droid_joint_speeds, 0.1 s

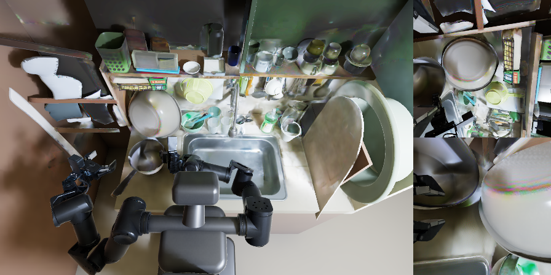R joints -48 -4 75 -89 -93 14 -64, 457 197 203, 64 38 -67, 24 -92 -30, 39. L joints 19 25 72 -149 40 71 -56, 314 416 434, 89 -38 -26, -39 -92 1, 107. Camera -160 -32 1369, 53 -1 -85, 2 -100 2

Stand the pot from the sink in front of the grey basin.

[-0.08, -0.27, -0.20, -0.66, -0.29, 0.14, -0.46, 0.62, 0.00, 0.00, 0.00, 0.00, 0.00, 0.00, 0.00, 0.00]
